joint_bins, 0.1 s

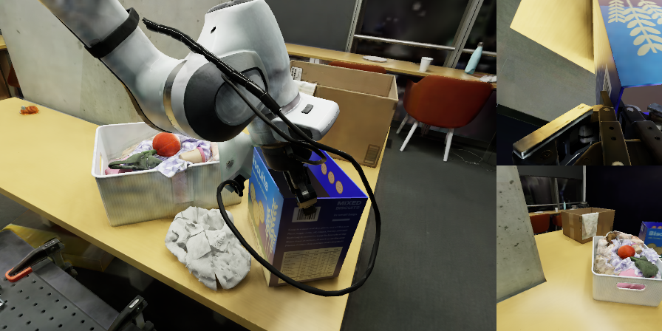R joints -9 20 -19 -122 -13 164 35, 593 -322 213, 28 -32 -90, 76 66 0, 5. Camera 174 -438 542, 74 43 -51, 54 -84 7

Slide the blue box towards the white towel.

128 128 127 127 127 129 129 0
